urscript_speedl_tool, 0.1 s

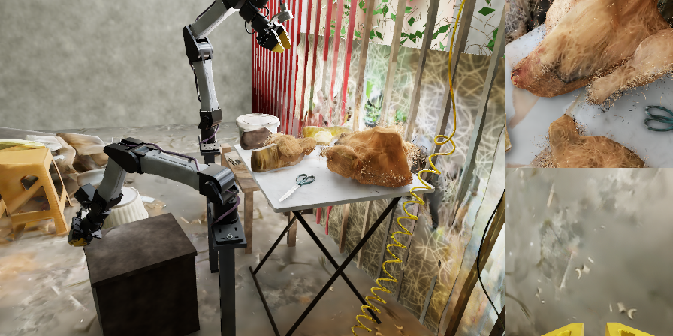R -622 751 1037, -66 75 0, 68 60 42, 9. L 110 111 1276, 73 65 -23, -33 4 -94, 94. Camera 1191, 0 40 91, 100 -1 0

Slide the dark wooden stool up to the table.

speedl(in_tool([0.002, 0.019, 0.115, -0.05, -0.01, 0.04]), a=5) # right
rq_move(228) # right
speedl(in_tool([0.000, 0.000, 0.000, 0.00, 0.00, 0.00]), a=5) # left
rq_move(2) # left
